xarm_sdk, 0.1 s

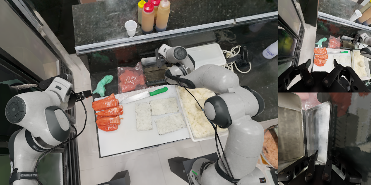R 784 -283 78, 46 -2 -89, 89 -4 46, 39. L 504 256 402, 34 -24 -91, 0 -97 25, 89. Camera 216 50 1144, 31 -8 -95, -24 -97 0
right.set_servo_cartesian([784.5, -282.5, 77.7, 152.5, 0.3, 87.5])
right.set_gripper_position(369)
left.set_servo_cartesian([504.1, 256.1, 401.9, 164.4, -19.2, 5.2])
left.set_gripper_position(848)

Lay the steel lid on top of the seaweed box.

right.set_servo_cartesian([757.6, -279.1, 80.9, 153.0, 0.3, 87.5])
right.set_gripper_position(0)
left.set_servo_cartesian([503.9, 256.3, 401.8, 164.4, -19.2, 5.2])
left.set_gripper_position(846)
